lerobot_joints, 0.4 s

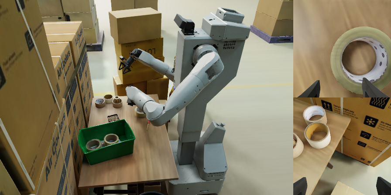R joints 1 -17 -33 105 28 -41 76, 526 -485 221, 70 31 -65, 41 -91 0, 79. L joints 58 30 -91 -98 15 37 50, 428 -103 104, -16 -40 -90, -94 35 1, 50. Camera 502 1334 1161, -9 -82 -56, -99 11 0
{"right_j1.pos": 1.0, "right_j2.pos": -16.8, "right_j3.pos": -33.1, "right_j4.pos": 105.1, "right_j5.pos": 27.6, "right_j6.pos": -41.3, "right_j7.pos": 76.1, "right_grip.pos": 88, "left_j1.pos": 58.3, "left_j2.pos": 29.6, "left_j3.pos": -91.0, "left_j4.pos": -98.0, "left_j5.pos": 14.8, "left_j6.pos": 37.4, "left_j7.pos": 50.0, "left_grip.pos": 56}

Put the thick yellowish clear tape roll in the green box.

{"right_j1.pos": 1.0, "right_j2.pos": -16.8, "right_j3.pos": -33.1, "right_j4.pos": 105.1, "right_j5.pos": 27.6, "right_j6.pos": -41.3, "right_j7.pos": 76.1, "right_grip.pos": 89, "left_j1.pos": 58.0, "left_j2.pos": 29.0, "left_j3.pos": -91.1, "left_j4.pos": -97.9, "left_j5.pos": 14.4, "left_j6.pos": 37.7, "left_j7.pos": 49.4, "left_grip.pos": 58}
